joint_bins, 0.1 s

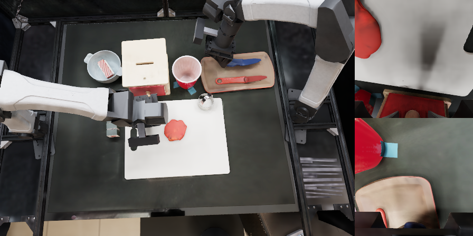R joints -32 111 78 -55 -15 -32, 214 -218 30, -16 20 -97, 96 -20 -20, 29. L joints -15 112 80 -50 -21 86, 84 67 58, 35 -15 -92, -3 98 -17, 48. Camera -165 -30 735, 24 0 -97, -6 -100 -1

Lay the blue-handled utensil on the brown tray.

128 128 128 128 128 129 0 128 128 128 129 128 128 159
